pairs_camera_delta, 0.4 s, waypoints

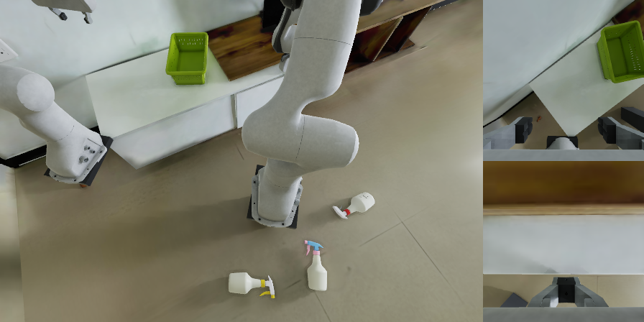R 268 -438 1055, 2 45 89, 90 -40 18, 0. L -551 -474 724, 0 40 92, 98 18 -8, 78. Camera 1217, 0 -41 -91

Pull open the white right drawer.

R: position x=+1 y=-9 z=+5 rotation rx=+0.1 ry=+0.1 rz=-0.1
